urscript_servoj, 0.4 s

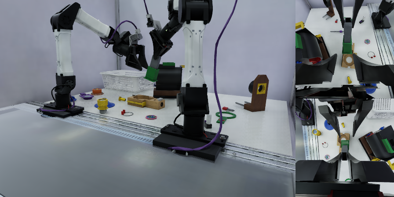R joints 33 101 102 -59 -37 -44, 300 -9 247, 3 74 -68, 100 -4 0, 21. L joints -16 92 66 -25 65 50, 311 69 192, 2 -94 -34, -100 -1 -3, 58. Camera -598 -497 284, 83 50 -23, 51 -86 0
servoj([0.5708, 1.7590, 1.7829, -1.0337, -0.6462, -0.7661]) # right
rq_move(193) # right
servoj([-0.2872, 1.5983, 1.1473, -0.4442, 1.1266, 0.8755]) # left
rq_move(85) # left

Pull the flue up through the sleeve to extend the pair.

servoj([0.5662, 1.8079, 1.8361, -1.0453, -0.7058, -0.8017]) # right
rq_move(254) # right
servoj([-0.2947, 1.5984, 1.1373, -0.4417, 1.1267, 0.8631]) # left
rq_move(83) # left
